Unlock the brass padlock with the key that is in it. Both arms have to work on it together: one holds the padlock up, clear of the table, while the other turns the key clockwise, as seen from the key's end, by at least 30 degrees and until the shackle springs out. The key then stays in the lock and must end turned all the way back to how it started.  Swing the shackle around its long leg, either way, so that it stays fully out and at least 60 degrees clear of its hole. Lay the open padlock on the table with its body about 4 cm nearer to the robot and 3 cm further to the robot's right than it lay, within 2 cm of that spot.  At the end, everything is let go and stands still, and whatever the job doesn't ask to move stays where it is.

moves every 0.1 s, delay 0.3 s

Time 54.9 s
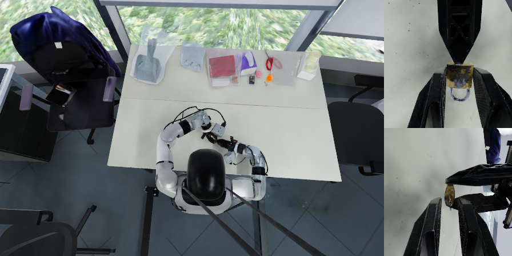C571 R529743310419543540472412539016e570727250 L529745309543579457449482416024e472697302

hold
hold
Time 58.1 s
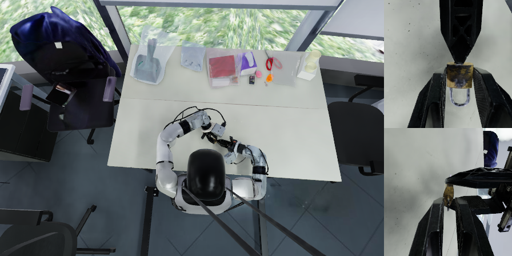C571 R529742310419543540468411532010e571727251 L529745309544579457449482416024e472697302

R506487490501504507500 L506493506499486498490
R507485491502508512500 L509489508497481496490
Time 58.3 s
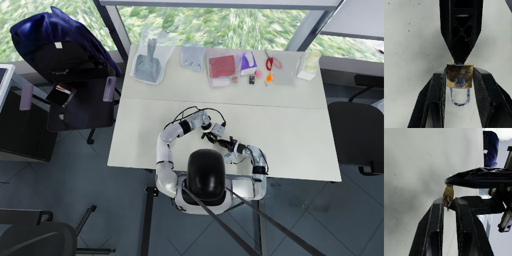C571 R529743310419543540468411533010e571727251 L529745309544579457449482416024e472697302

R505485497503512515500 L509488508497479496490
R504490500502513515500 L510487508496479496490
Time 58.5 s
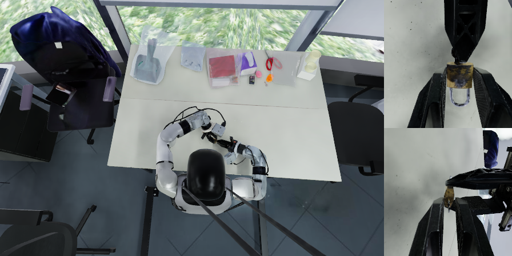C571 R530742308419541541472411535010e571727248 L530744310546579460454483413024e471697302

R505493501501513514500 L509487507496479496490
R508497501499513513500 L510487507496480495490
